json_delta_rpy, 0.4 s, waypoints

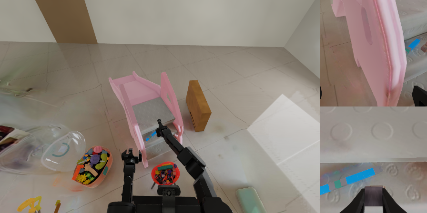R 656 36 452, 64 30 -71, 43 -90 0, 19. L 449 238 467, 93 2 -36, 1 -100 -3, 99. Camera -53 45 1550, 67 -1 -75, 0 -100 1

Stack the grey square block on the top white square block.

{"right": {"position": {"x": 6.0, "y": -2.0, "z": -18.0}, "rotation": {"roll": -0.4, "pitch": 0.9, "yaw": 0.0}, "grip": 0.06}}
